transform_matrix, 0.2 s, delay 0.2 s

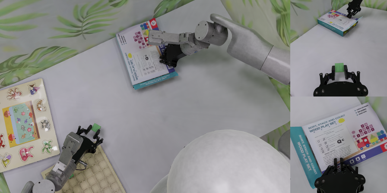R 472 -155 51, 25 45 -86, 89 -45 2, 8. L 336 179 80, 51 -72 -47, -82 -57 -1, 24. Camera 120 92 1124, 23 -11 -97, -44 -90 0
right matrix: 0.376 0.892 0.250 0.472 0.768 -0.452 0.453 -0.155 0.518 0.022 -0.855 0.051; gripper: 0.008
left matrix: 0.268 -0.818 0.509 0.336 -0.390 -0.575 -0.720 0.179 0.881 -0.005 -0.473 0.080; gripper: 0.024

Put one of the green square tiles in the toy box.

right matrix: 0.382 0.895 0.231 0.465 0.774 -0.446 0.450 -0.154 0.505 0.007 -0.863 0.043; gripper: 0.010
left matrix: 0.363 -0.624 0.692 0.358 -0.290 -0.781 -0.553 0.099 0.885 0.000 -0.465 0.082; gripper: 0.013
